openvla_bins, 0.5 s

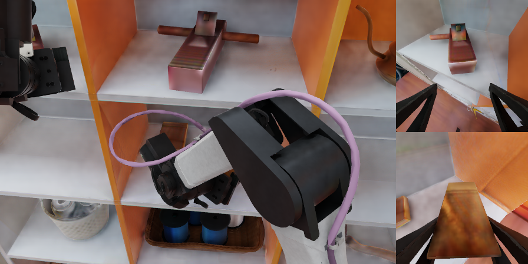R 64 87 744, 59 -9 80, 74 47 -49, 66. L -286 -95 560, -31 -15 94, 94 -21 28, 89. Camera 617, 0 -78 -62

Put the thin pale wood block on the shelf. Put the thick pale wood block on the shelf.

134 99 179 133 140 127 70 114 102 137 129 119 121 255
